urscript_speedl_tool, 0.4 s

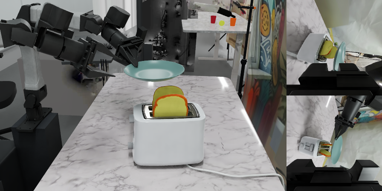R -80 234 742, 78 43 45, 37 -90 21, 46. L -30 269 867, 67 41 -62, 28 -91 -31, 5. Camera 561, 0 40 92, 100 0 0

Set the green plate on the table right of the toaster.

speedl(in_tool([0.000, 0.001, 0.000, 0.00, 0.00, 0.00]), a=5) # right
rq_move(97) # right
speedl(in_tool([-0.002, 0.001, 0.003, 0.00, -0.01, 0.01]), a=5) # left
rq_move(255) # left
